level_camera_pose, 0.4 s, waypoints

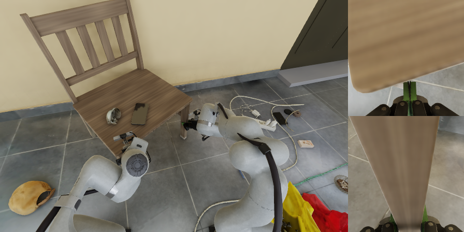R 101 959 793, -61 51 61, 72 2 70, 30. L -208 770 417, -31 79 53, 87 1 49, 2. Camera 1146, 2 75 66, 100 -2 0
R525740448439551561572502570030 L448693354469579553587501549002

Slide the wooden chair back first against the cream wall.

R525740448439551561572502570000 L448690356473580554589500546002
